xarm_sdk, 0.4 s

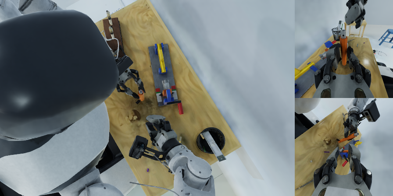R 224 -100 171, -8 87 -48, 65 41 64, 28. L 244 2 120, 26 -97 0, -97 -26 -1, 18. Camera 155 -197 1359, 8 14 -99, 86 -51 0
right.set_servo_cartesian([224.1, -100.3, 171.1, 127.2, -36.8, 160.8])
right.set_gripper_position(195)
left.set_servo_cartesian([243.8, 1.6, 120.5, -98.8, -89.6, -156.3])
left.set_gripper_position(127)

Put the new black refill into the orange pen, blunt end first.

right.set_servo_cartesian([234.5, -129.8, 149.3, 137.0, -21.8, 175.8])
right.set_gripper_position(197)
left.set_servo_cartesian([243.8, 1.6, 120.5, -90.6, -89.6, -164.4])
left.set_gripper_position(0)
